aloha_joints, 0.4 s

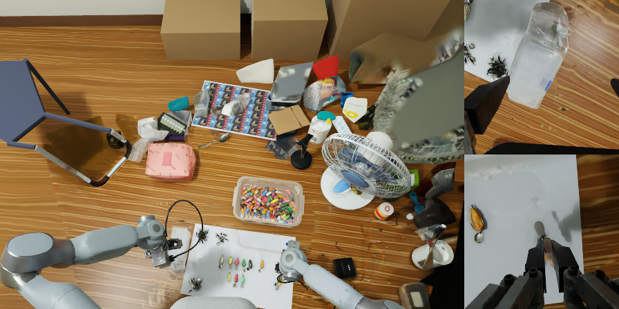R joints -46 41 -32 99 116 -24 62, 272 -223 57, 0 1 -100, -25 -97 0, 10. L joints -27 -34 103 -109 25 -7 50, 330 256 193, 0 0 -100, -34 94 0, 100. Camera 68 -41 1560, 46 3 -89, 1 -100 -2
[-0.465, -0.594, 1.790, -1.911, 0.431, -0.115, 0.875, 0.99, -0.810, 0.720, -0.566, 1.723, 2.033, -0.411, 1.085, 0.10]

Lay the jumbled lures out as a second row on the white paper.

[-0.465, -0.594, 1.790, -1.911, 0.431, -0.115, 0.875, 1.00, -0.717, 0.749, -0.694, 1.725, 1.915, -0.599, 1.026, 0.05]
